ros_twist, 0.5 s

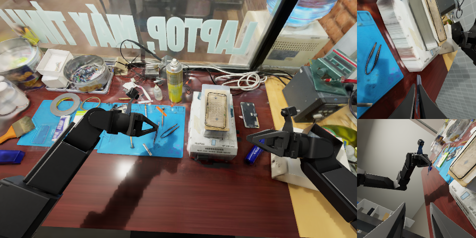R 392 -188 211, 11 99 6, 50 0 -87, 35. L 446 102 172, 12 -83 -55, -44 -54 72, 5. Base. Camera 218 24 630, 49 0 -87, 1 -100 0

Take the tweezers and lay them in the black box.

right_twist: {linear: {x: 0.004, y: 0.045, z: -0.012}, angular: {x: -0.03, y: 0.02, z: -0.02}}
right_gripper: {position: 0.035}
left_twist: {linear: {x: -0.030, y: -0.128, z: 0.069}, angular: {x: -0.57, y: -0.08, z: -0.03}}
left_gripper: {position: 0.000}
cmd_vel: {linear: {x: 0.000, y: 0.000}, angular: {z: 0.000}}
